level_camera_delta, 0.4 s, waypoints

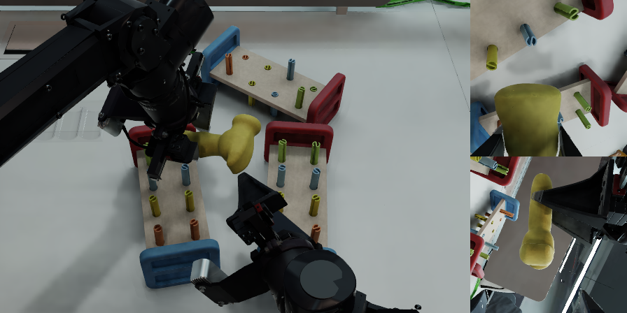R 26 543 376, -32 11 94, -41 -91 -3, 67. L -49 562 476, 24 95 22, 30 -28 91, 37. Camera 746, 0 78 63, 100 0 0

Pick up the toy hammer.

R499495501501500501499 L499495498499500498463
